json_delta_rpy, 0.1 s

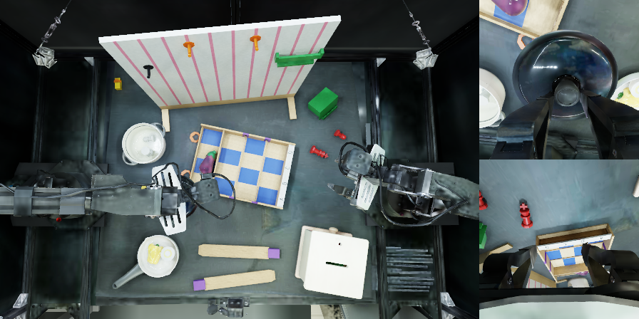R 54 -265 132, 15 54 -83, -92 37 8, 59. L -8 155 135, 0 3 -100, -97 -24 0, 24. Camera 15 -2 855, 11 -1 -99, 0 -100 1

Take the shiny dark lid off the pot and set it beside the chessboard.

{"left": {"position": {"x": -5.5, "y": -3.0, "z": -3.6}, "rotation": {"roll": -0.1, "pitch": 0.0, "yaw": -0.5}, "grip": 0.00}}
